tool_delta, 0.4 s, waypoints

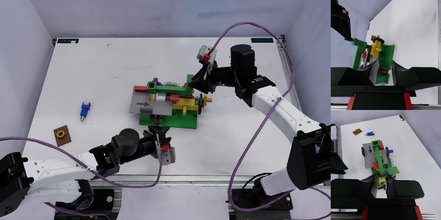R 74 721 508, -88 33 34, 36 0 93, 17. L -6 802 350, 85 29 43, 12 70 -71, 37. Camera 955, -2 88 48, 100 2 0

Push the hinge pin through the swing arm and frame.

R483498504501494505483 L500500500500500500499
